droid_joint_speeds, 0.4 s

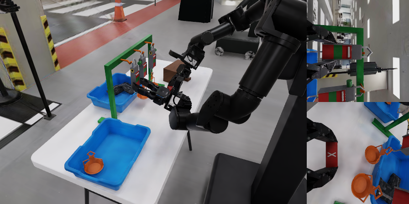R joints -44 -47 70 -105 -84 37 -25, 438 -73 81, 40 42 -81, 52 -84 -17, 64. L joints -22 25 -64 -62 15 -50 55, 537 147 223, 95 0 31, 0 -100 0, 44. Camera 114 933 721, 32 -76 -57, -92 -39 0

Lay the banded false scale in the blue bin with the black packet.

[0.19, -0.25, -0.12, -0.04, 0.09, -0.53, 0.76, 0.52, 0.13, 0.31, -0.18, -0.42, 0.37, -0.12, -0.43, 0.72]
